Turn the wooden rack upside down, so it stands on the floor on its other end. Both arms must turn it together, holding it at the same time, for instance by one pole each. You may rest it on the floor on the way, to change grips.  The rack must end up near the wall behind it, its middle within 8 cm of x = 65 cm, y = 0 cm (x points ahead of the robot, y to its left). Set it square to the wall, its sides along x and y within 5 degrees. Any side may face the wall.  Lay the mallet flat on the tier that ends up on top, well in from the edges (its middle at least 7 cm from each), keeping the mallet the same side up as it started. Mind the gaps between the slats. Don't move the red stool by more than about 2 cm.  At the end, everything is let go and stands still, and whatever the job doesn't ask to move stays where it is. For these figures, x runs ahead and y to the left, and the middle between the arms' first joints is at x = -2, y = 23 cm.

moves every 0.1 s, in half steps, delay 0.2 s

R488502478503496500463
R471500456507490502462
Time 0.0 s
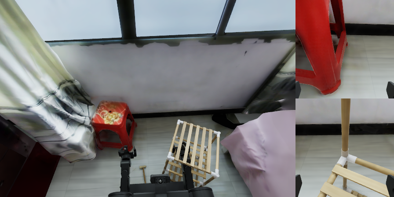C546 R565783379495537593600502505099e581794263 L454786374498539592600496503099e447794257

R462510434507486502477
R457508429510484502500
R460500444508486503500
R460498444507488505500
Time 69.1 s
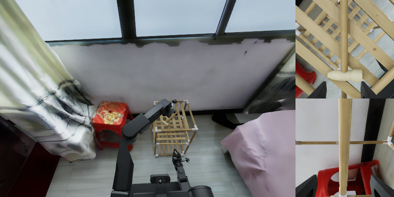C546 R557807373486506599503600494062e581793251 L539722411520596518569500427039e471675349

done
